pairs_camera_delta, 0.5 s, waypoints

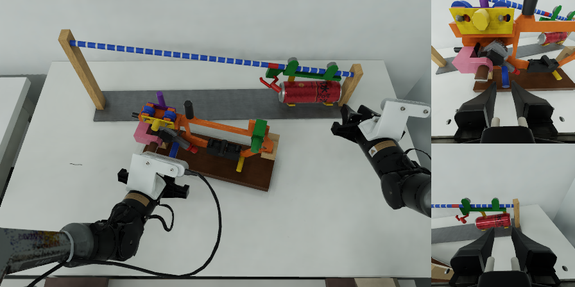R 295 -68 685, -6 -64 77, 99 8 14, 31. L -106 43 688, 25 -51 82, 96 24 -15, 28. Camera 705, -1 -50 -87

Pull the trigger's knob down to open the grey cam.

R: position x=+0 y=+0 z=+0 rotation rx=+0.0 ry=-0.1 rz=+0.0 grip=-1 | L: position x=+7 y=-8 z=+10 rotation rx=-1.2 ry=-0.7 rz=-0.1
